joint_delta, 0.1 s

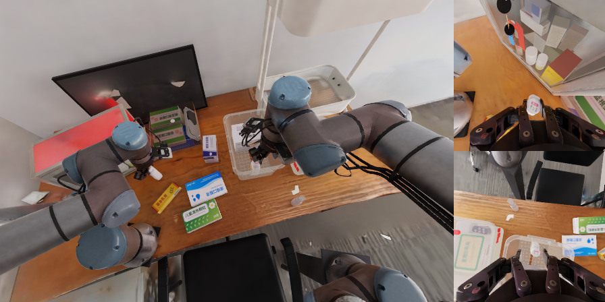R joints 116 -93 113 -110 -90 -1, 338 -70 191, 0 0 -100, -47 88 0, 52. L joints 48 -118 145 -106 -76 53, 281 399 93, 2 30 -95, 100 -8 0, 31. Camera 73 1 755, 44 11 -89, 14 -99 -6

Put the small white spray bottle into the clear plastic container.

R424353626521497238501 L451502429577493462469
